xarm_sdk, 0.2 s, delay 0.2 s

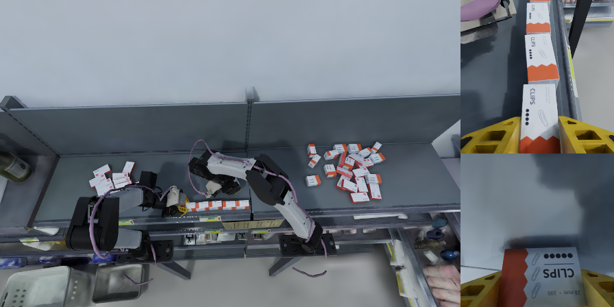R 260 -39 30, 18 -46 -87, 92 40 -2, 50. L 163 159 32, 1 -83 -56, -100 -1 0, 26. Camera -178 -18 953, 54 -1 -84, -4 -100 -1
right.set_servo_cartesian([260.1, -39.1, 29.6, -178.9, 29.4, 114.0])
right.set_gripper_position(453)
left.set_servo_cartesian([162.9, 158.9, 31.5, 179.8, -56.0, -89.2])
left.set_gripper_position(232)

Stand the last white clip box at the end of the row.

right.set_servo_cartesian([260.8, -35.8, 37.3, -179.6, 29.1, 113.1])
right.set_gripper_position(761)
left.set_servo_cartesian([162.7, 161.2, 39.9, 179.8, -56.0, -89.2])
left.set_gripper_position(514)
